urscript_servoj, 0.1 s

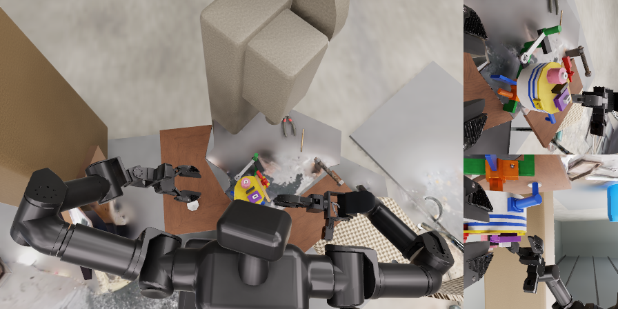R joints -7 -71 40 -106 66 -47 -43, 246 -106 160, 3 100 1, 1 -1 100, 24. L joints 18 121 -25 -127 58 -28 -27, 279 180 182, 7 -81 -58, -100 -9 1, 55. Camera 20 58 1302, 32 1 -95, 6 -100 1
servoj([-0.1247, -1.2344, 0.6988, -1.8583, 1.1561, -0.8234, -0.7577]) # right
rq_move(182) # right
servoj([0.3209, 2.1115, -0.4408, -2.2131, 1.0099, -0.4806, -0.4745]) # left
rq_move(86) # left

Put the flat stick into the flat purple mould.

servoj([-0.1300, -1.2172, 0.7009, -1.8688, 1.1472, -0.8202, -0.7313]) # right
rq_move(185) # right
rq_move(85) # left
